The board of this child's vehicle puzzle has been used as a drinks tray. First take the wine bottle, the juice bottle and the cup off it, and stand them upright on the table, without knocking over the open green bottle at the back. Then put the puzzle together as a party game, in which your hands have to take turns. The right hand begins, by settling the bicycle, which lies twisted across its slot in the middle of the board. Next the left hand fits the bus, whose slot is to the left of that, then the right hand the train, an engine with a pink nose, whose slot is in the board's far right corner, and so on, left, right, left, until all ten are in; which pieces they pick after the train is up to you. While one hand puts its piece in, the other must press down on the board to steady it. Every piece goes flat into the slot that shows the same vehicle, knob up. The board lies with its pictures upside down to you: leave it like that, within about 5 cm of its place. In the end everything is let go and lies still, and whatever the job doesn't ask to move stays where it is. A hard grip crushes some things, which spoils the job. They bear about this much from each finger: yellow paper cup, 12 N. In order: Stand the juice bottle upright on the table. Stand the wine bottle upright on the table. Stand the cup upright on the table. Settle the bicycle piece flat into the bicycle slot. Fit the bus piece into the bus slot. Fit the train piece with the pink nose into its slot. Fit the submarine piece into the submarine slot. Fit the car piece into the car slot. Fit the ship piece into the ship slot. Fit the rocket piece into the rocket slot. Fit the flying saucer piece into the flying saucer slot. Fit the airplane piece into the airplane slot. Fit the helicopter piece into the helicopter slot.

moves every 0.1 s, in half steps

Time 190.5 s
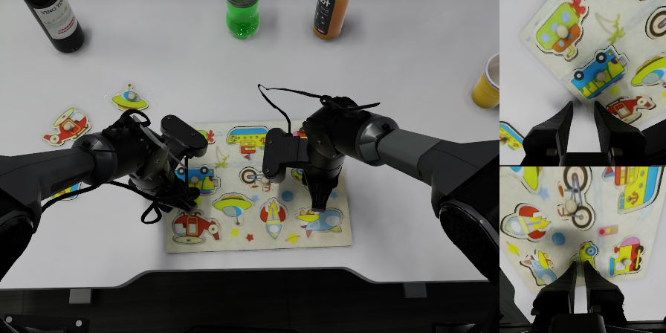C572 R523712316503600498515501599014 L461712311499600499579500439033

R499500498500500500523 L502498499500500500500
R499482498500500500517 L499484498
R498466496 L499470498
R497444499 L499450498
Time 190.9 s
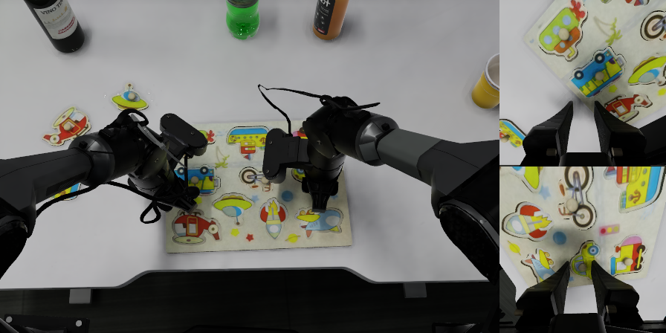C572 R523712316503600498515502599033 L461711311499600500579500439033

R496424500 L499436498
R504436503504514503500 L480452509497500504500
R512456501504528503500 L462474518496500505500
R529474495505560504500 L420490532493498508500
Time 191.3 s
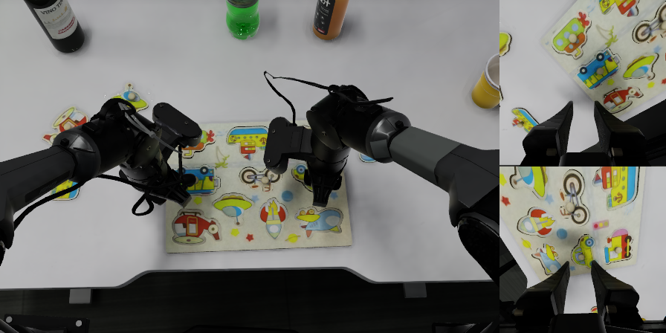C572 R524705316503600498524501597033 L458703312498600499580501440033

R545480491505586504500 L385492544492496511500
R555484488506606506500 L359492542489494513500
R553486489508612507500 L345490536488496511500
R542510493508592507500 L341492522485496510500
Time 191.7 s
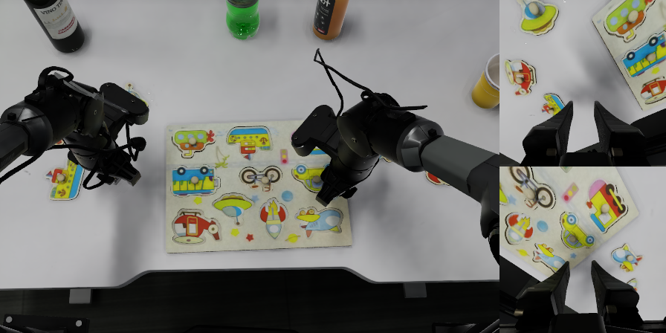C572 R533704313502600497567501575033 L440702318494600494583501444033

R529534495508570507500 L341496509484498509500
R514538501507538505500 L383530502486500508500
R504534503505518504500 L422562499489502506500
R498516505504506503500 L462570498493502504500
